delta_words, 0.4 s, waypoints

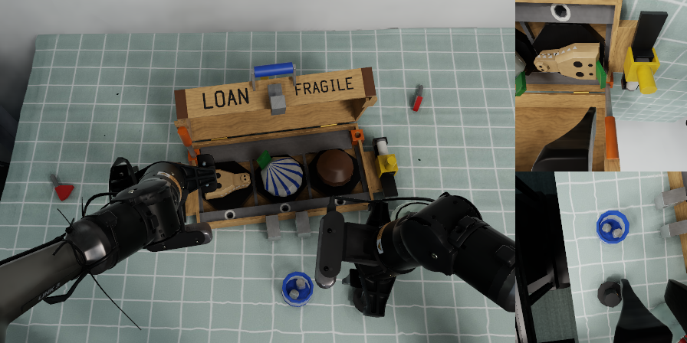R 109 739 160, -29 96 6, 9 -3 100, 34. L -156 746 309, -8 82 57, -99 0 -13, 94. Camera 849, -3 93 38, 100 3 0

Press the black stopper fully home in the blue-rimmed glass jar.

R right 45 down 32 near 33 tipnear 2 ccw 4 tipright 8 open 1 L left 1 up 6 near 2 tipnear 1 open 1
